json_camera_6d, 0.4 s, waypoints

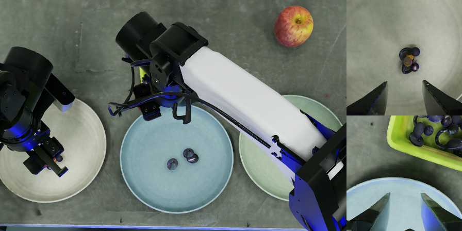R -14 -18 860, -7 25 96, 92 -36 16, 28. L -225 58 821, -1 35 94, 70 67 -24, 33. Camera 866, 1 -34 -94
{"right": {"position": [-0.014, -0.018, 0.860], "rotation": [-0.385, -0.899, 0.208, 0.920, -0.356, 0.165], "gripper": 0.028}, "left": {"position": [-0.225, 0.058, 0.821], "rotation": [0.713, -0.654, 0.255, 0.702, 0.670, -0.244], "gripper": 0.033}}

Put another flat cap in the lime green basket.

{"right": {"position": [0.001, 0.062, 0.827], "rotation": [-0.594, -0.753, 0.282, 0.804, -0.558, 0.206], "gripper": 0.029}, "left": {"position": [-0.224, 0.058, 0.821], "rotation": [0.711, -0.654, 0.256, 0.703, 0.669, -0.243], "gripper": 0.033}}
